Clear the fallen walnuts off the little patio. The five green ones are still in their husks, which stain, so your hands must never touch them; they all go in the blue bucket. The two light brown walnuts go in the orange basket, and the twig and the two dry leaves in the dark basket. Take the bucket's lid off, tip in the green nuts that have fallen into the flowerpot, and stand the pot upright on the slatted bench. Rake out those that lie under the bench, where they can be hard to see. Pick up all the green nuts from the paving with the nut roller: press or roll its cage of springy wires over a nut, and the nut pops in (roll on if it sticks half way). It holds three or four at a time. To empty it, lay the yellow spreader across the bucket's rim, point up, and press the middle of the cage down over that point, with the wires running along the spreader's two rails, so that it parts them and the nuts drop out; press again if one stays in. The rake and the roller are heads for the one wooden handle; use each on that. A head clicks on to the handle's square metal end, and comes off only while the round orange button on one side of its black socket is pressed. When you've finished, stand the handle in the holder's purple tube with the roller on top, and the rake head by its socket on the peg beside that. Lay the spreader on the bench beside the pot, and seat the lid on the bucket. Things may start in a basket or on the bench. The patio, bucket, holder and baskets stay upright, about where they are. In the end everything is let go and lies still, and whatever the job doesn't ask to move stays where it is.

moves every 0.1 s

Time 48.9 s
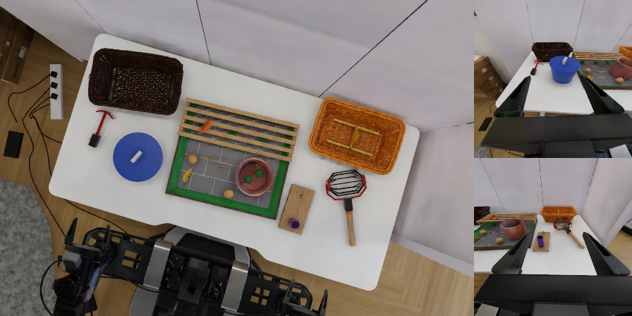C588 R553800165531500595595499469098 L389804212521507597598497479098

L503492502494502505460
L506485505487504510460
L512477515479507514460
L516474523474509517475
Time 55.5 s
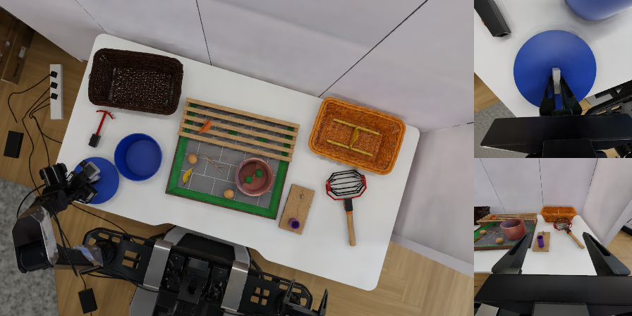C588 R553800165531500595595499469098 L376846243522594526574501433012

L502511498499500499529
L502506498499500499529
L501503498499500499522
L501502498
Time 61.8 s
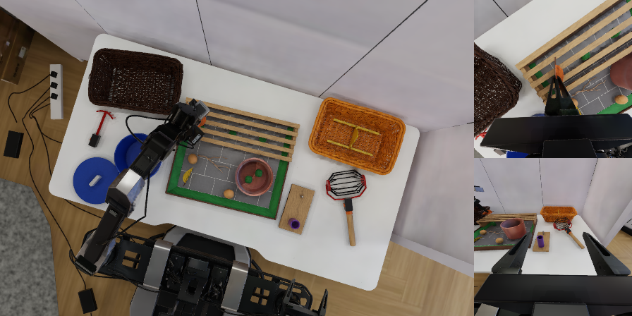C588 R553800165531500595595499469098 L468825291536587534569500428000

L501496500
L501497501
L501496501
L501497501
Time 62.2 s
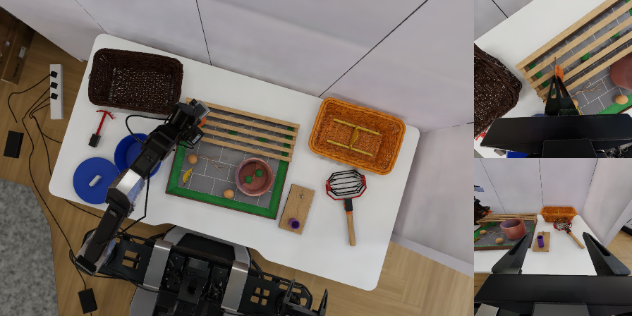C588 R553800165531500595595499469098 L468825291536587534569500427001

hold
hold
hold
hold
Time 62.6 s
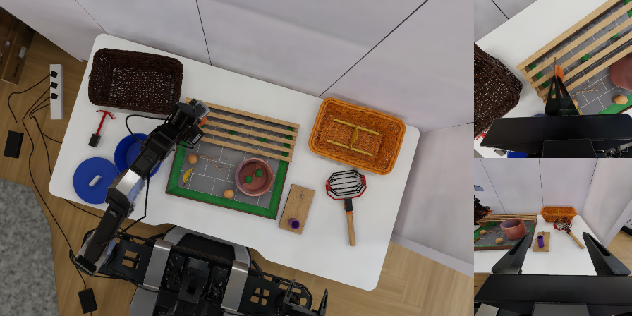C588 R553800165531500595595499469098 L468824291536586535569500427001

L489495507501499499500
L479490514502498499500
L460486528504495497500
L447484537506494495500
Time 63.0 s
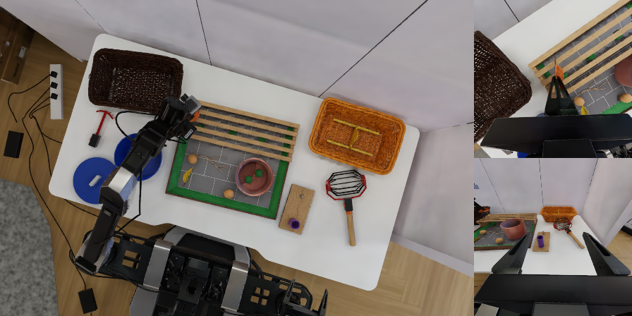C588 R553800165531500595595499469098 L460821297538584538569501428001

L438489541506493495500
L437493541505492495500
L439498541505493495500
L439500541506493495500
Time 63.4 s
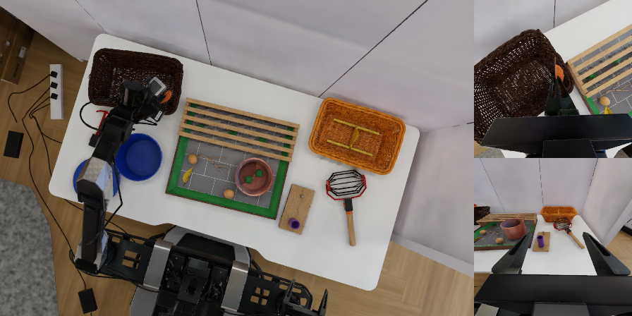C588 R553800165531500595595499469098 L438817312542577548575501433000

L439505541506493495500
L439511540505493495500
L451527535503494496500
L463539531503495497500
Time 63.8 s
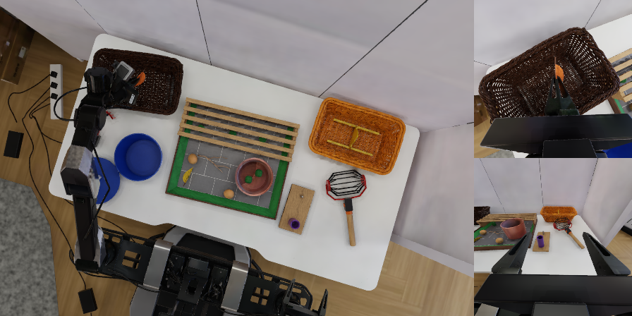C588 R553800165531500595595499469098 L418822327542571556579501439000

L483549521
L497554512
L503544506
L504533504
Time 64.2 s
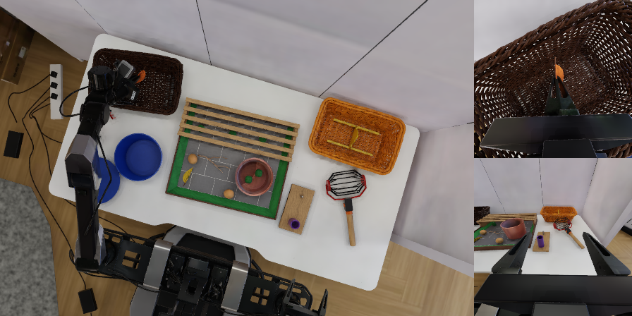C588 R553800165531500595595499469098 L416839332542571557580500440001

L503517502500500500530
L502505501500499500530
L500500501500499500521
L500499501
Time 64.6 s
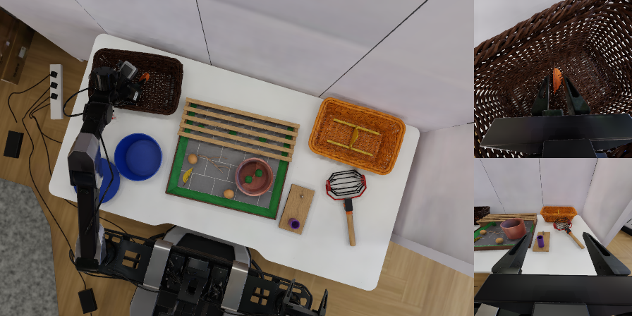C588 R553800165531500595595499469098 L416842332543571556580500440029

hold
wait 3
L498486497
L496472495
L497452490
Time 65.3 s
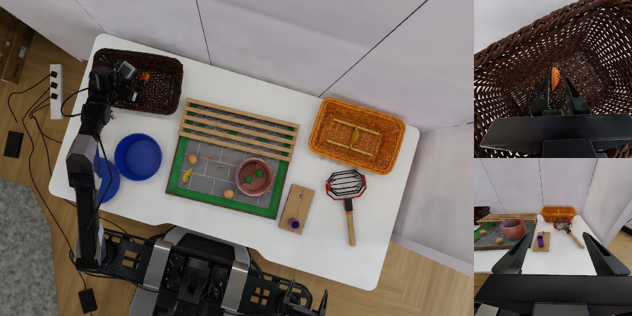C588 R553800165531500595595499469098 L416837330542572555580499440029

L498440487
L517450473501502500500
L536466462
L553486450499505500500
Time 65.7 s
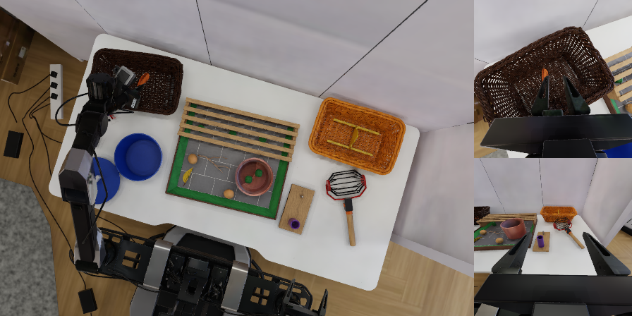C588 R553800165531500595595499469098 L424819320543570557580500440029

L558493447498506501500
L554499448498504501500
L554500449499504500500
L555502448499505500500
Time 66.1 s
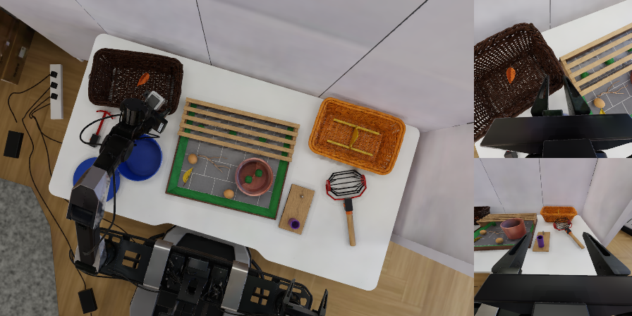C588 R553800165531500595595499469098 L445819301545572553577499436029

L554504449499505500500
L554506449499505500500
L554506448499505500500
L554505448499505500500
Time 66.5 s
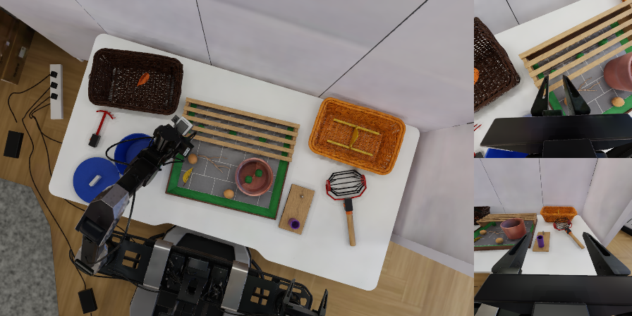C588 R553800165531500595595499469098 L465822282547573550574497433029

L554505449499505500500
L554505450499505500500
L554505450499505501500
L552506453499505501500
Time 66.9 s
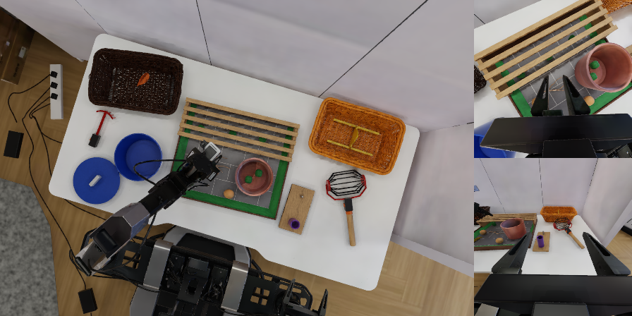C588 R553800165531500595595499469098 L485822263549573547571496430029

L548507455499505501500
L535506467499503500500
L525504476
L511503490
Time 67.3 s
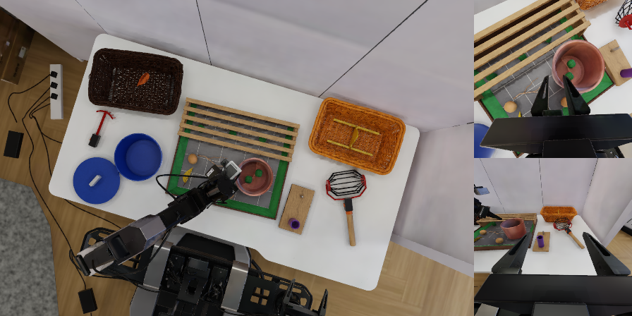C588 R553800165531500595595499469098 L498824251551574544569495428029

L504502497
hold
hold
hold
L499502500
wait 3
L506510506
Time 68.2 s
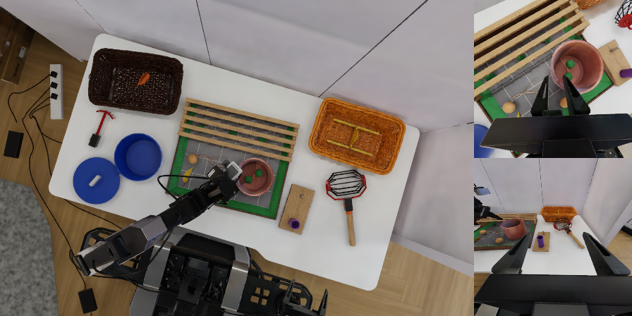C588 R553800165531500595595499469098 L499824251551574544569496428029

L511519512
L514526515
L514525516
L512518514
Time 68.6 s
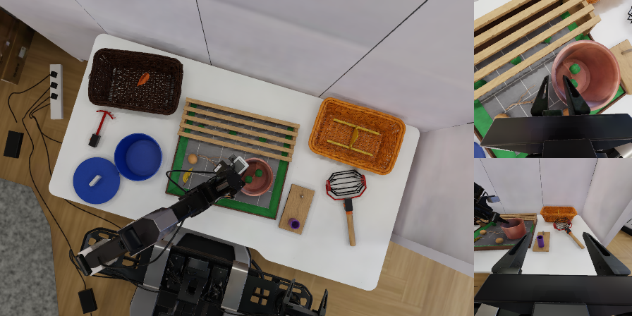C588 R553800165531500595595499469098 L503834255550575544569496428029

L510513511
L506506506500501499471
L503500504500501499471
L501499503500501500483
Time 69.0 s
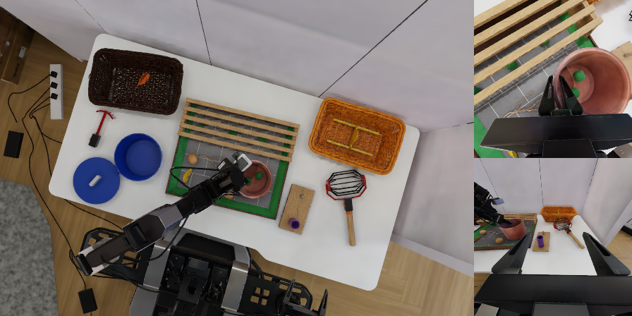C588 R553800165531500595595499469098 L506836257551574543568495427014

L499500503500500500487
L499500503501500500487
L499500502501500500487
L499486502
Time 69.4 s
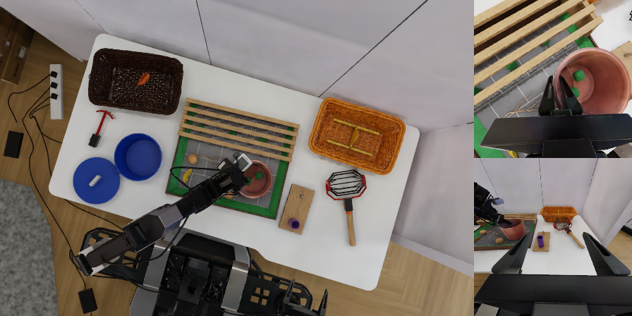C588 R553800165531500595595499469098 L506836257551575543568496427014

L499471502
L500464502
L505454503502500496490
L508459503503500494490
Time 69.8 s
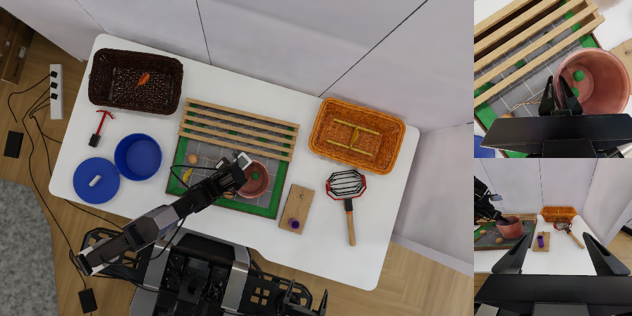C588 R553800165531500595595499469098 L504830257546578542569498427014

L508470502503500494490
L505482501502500496490
L504486500501500497490
L506485501502500496490
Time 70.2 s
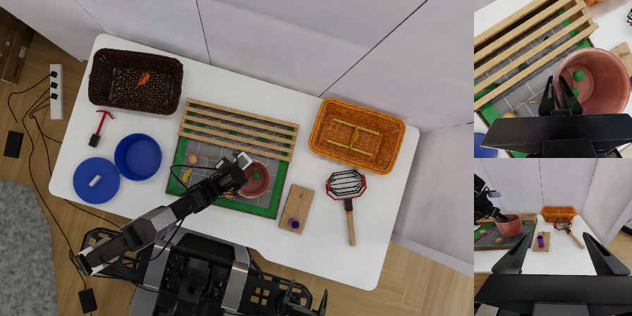C588 R553800165531500595595499469098 L504828257547577542569498427014

L506485501502500495490
L505487500502500496490
L503490500
L502495500
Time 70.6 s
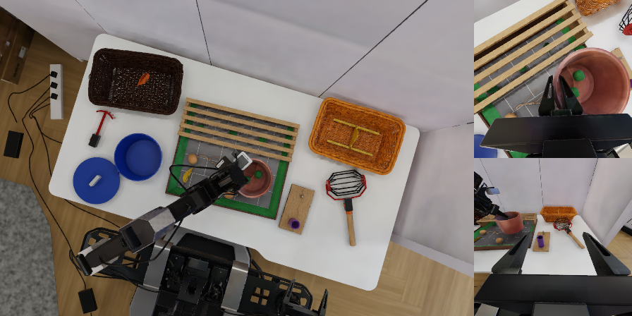C588 R553800165531500595595499469098 L505825258549575544569497428014

hold
hold
hold
R501487503497500501460 L488492502500501503490
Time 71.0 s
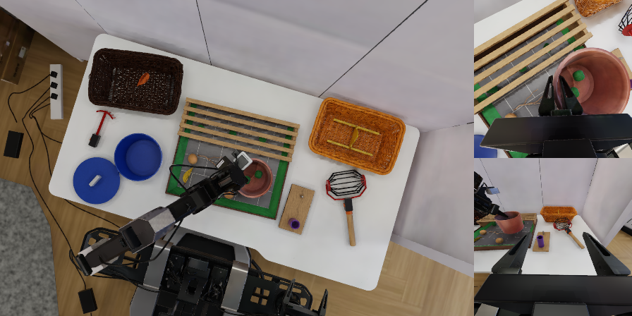C588 R553800165531500595595499469092 L505824258549575544569497427014

R502474506494500501460 L477483505501502507490
R506457519490500502460 L458470509502502512490
R509449530487500503465 L446462515503502514490
R513452543486500504477 L437463516504502516490
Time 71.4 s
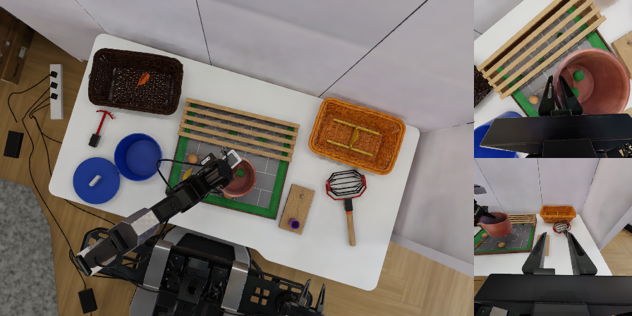C588 R555784173531513594595498469036 L489814260538582544564511424014

R515458550487500504491 L434469517504502517490
R523469556487502503500 L432478514503503519490
R522476561487501503500 L431483514502503520490
R524487564488501504500 L429485514502502520490
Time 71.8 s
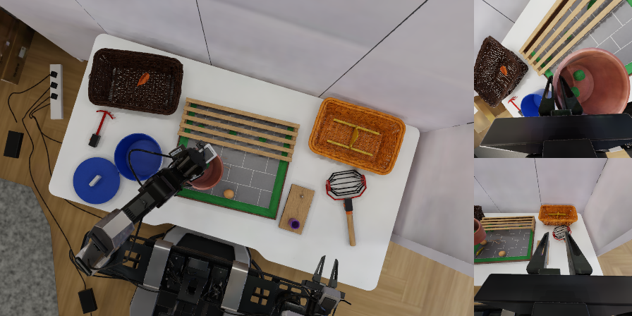C588 R563772194531529591595497469031 L464805266519586547555530422014

R524494566489500504500 L428487514502502521490
R525504566489500504500 L428488513502503521490
R526510565489501503500 L427490512501503521490
R526519563489500503500 L426493512501502521490
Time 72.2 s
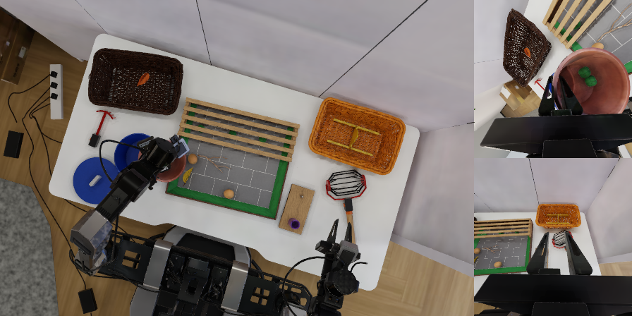C588 R572772218529542586595498469031 L437798273499586551539548421014

R526524561490500503500 L426496512502502521490
R527532558491500504500 L427504511502502521490
R526536556491500504500 L427511511502502521490
R526542553491501503500 L444516506502501524490
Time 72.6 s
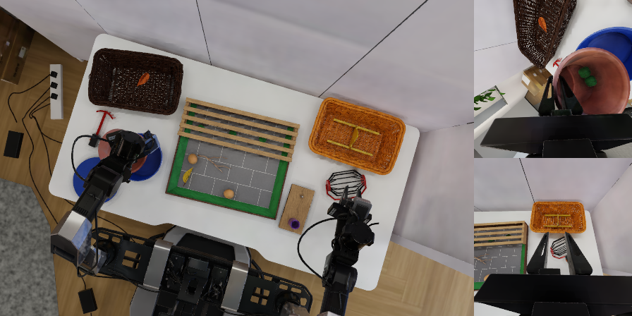C588 R581783240527553580595498469031 L410798279477579557521562424014

R524545551491500503500 L461518502502500526490
R523551546491500503500 L494517495503501527490
R523553543492500503500 L512515491504501528490
R521558538492500503500 L525515490504502529490
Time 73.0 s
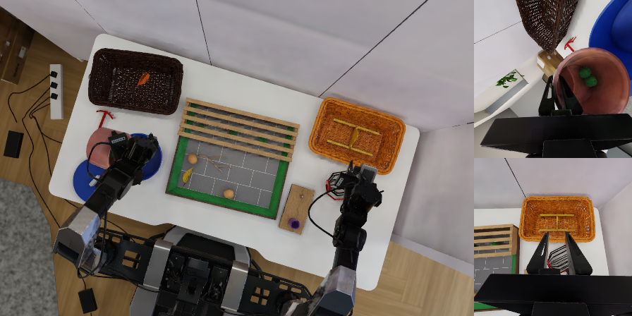C588 R589801258525562574595499469031 L407800278452560564499573431014

R520560536492501503500 L525516490504502531490
R517558529493501503500 L523515490503501531490
R515555524494500503500 L522514490503501531490
R512541516495500502500 L517511493501501526490
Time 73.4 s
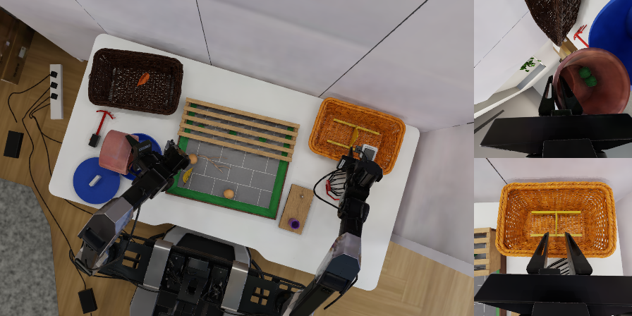C588 R595822269523569568595500469031 L416803276435533568474575439013

R509529511497500502500 L513510494500501521490
R505515505 L505505497499501514490
R503504502 L501503498497501509490
L498501498497501506490
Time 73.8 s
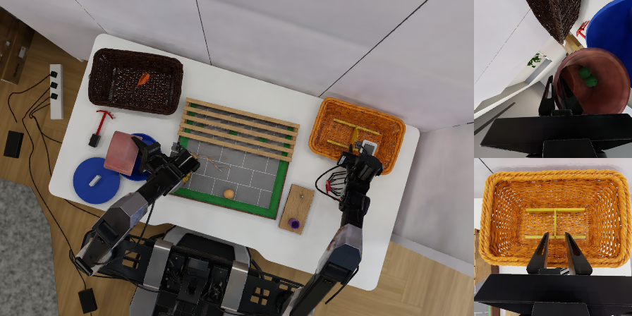C588 R596828270522572566595500469031 L419805275432525569467573440013

R501498500 L498501498497501506490
L498501498497501506490
L497501497497500506490
L498501498498500505490
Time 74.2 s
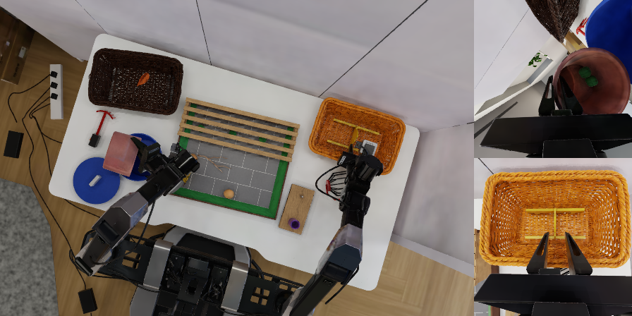C588 R596828270522571567595500469031 L418805274431524568464570439013

L500502500499500503490
hold
hold
hold
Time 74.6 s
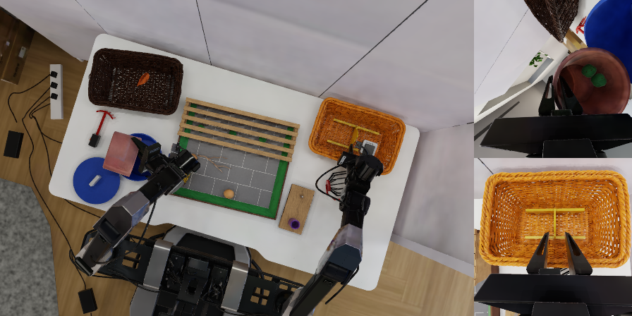C588 R596828270522571567595500469031 L418805275431523568463569438013

hold
hold
hold
hold
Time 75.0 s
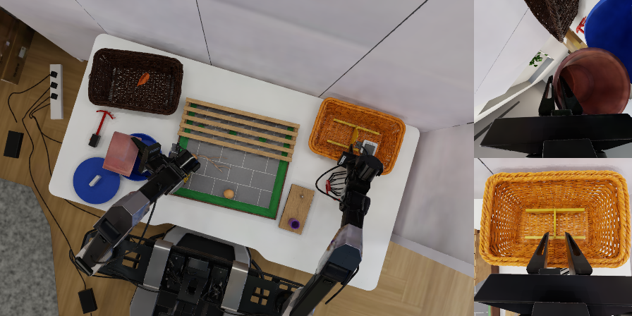C588 R597828270522571567595500469031 L418805275431523568463569438013

hold
hold
hold
hold
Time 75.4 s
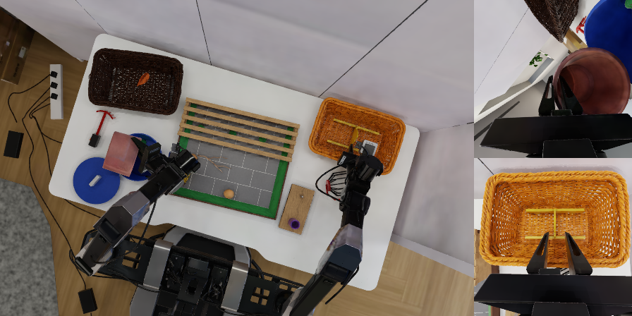C588 R597828270522571567595500469031 L418805275431523568463569438013

hold
hold
hold
hold
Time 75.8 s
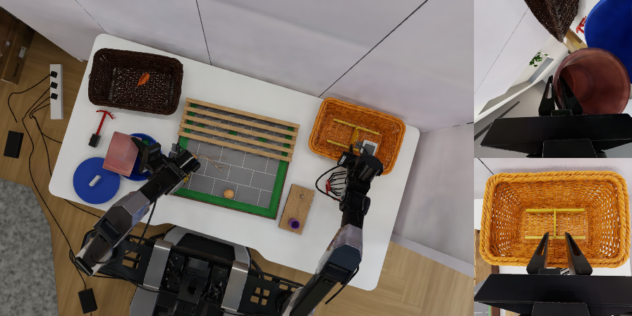C588 R597828270522571567595500469031 L418805275431523568463569438013

hold
hold
hold
hold
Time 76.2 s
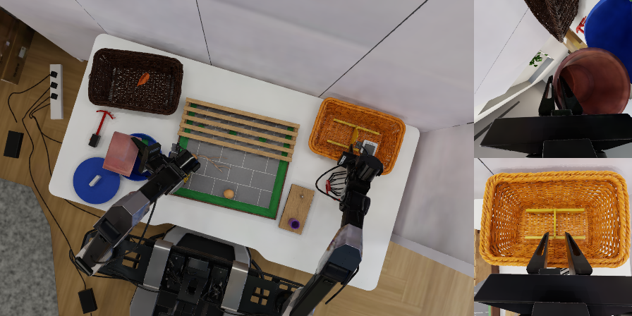C588 R597828270522571567595500469031 L418805275431523568463569438013

hold
hold
hold
hold
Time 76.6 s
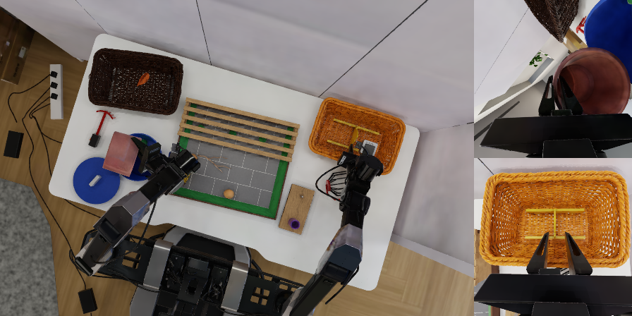C588 R597828270522571567595500469031 L418805275431523568463569438013

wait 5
R502506510 L505491500497502493490
R503512519 L511482500494503486490
R503519522 L520468500494503475490
R502526519 L526461500493504469490
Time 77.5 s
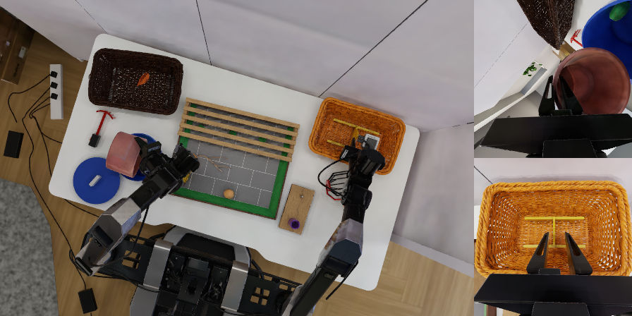C588 R599830276522570568595500469031 L424800274441545567476569432013

R501522516 L535472502496501465490
R501517514 L539484504498496464490
R499511508500499500469 L545502506499493464490
R498507503500499500469 L550515507500491465490
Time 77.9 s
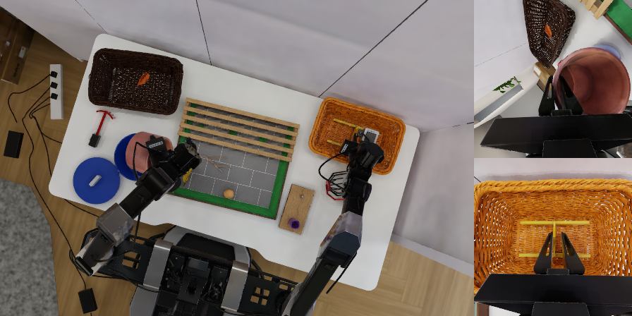C588 R600835281522570568595500469010 L439795275465570562516570430013

R497504501499500500483 L550519508500490464490
R498503500 L548519508500490464490
R497504500 L539513512499492463490
R497504500 L532509515498493463490
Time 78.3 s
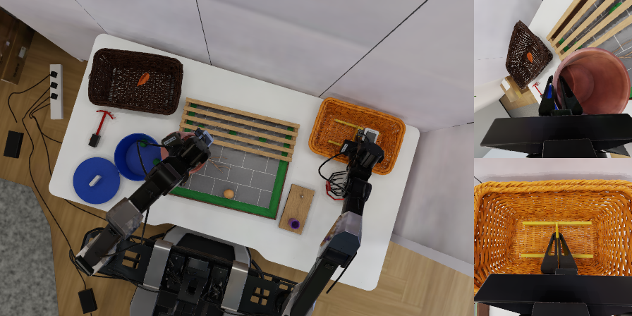C588 R600834281522570568595500469004 L457804278495582557555550433013

R497498500 L514501520495495464490
R498491500 L503495526495497464490
R499480500 L492490531494498464490
R500469502 L488486532493500465490
